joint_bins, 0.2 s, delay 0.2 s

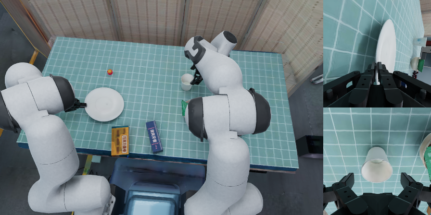R joints 18 28 -18 -108 38 130 22, 624 -167 120, 0 34 -94, -100 1 1, 85. L joints 8 33 31 -127 -69 102 26, 440 391 55, 26 -78 -58, 19 -54 82, 5. Camera -28 -44 1160, 40 2 -91, 7 -100 1

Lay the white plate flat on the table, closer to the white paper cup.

128 128 128 128 128 128 128 255 118 111 130 123 137 130 116 0
